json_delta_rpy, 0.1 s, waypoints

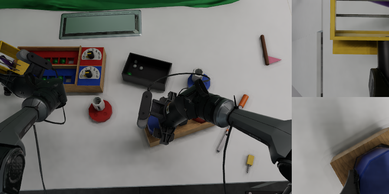R 239 -4 70, 8 33 -94, 97 -23 0, 64. L 359 417 140, 40 78 -48, -2 -52 -85, 17. Camera -13 15 858, 39 2 -92, -4 -100 -4

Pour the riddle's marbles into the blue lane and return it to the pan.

{"right": {"position": {"x": 0.3, "y": 0.4, "z": -0.7}, "rotation": {"roll": 0.1, "pitch": 0.0, "yaw": -0.3}, "grip": 0.52}, "left": {"position": {"x": -4.2, "y": 6.7, "z": -0.4}, "rotation": {"roll": 2.8, "pitch": 1.2, "yaw": 0.7}, "grip": 0.02}}
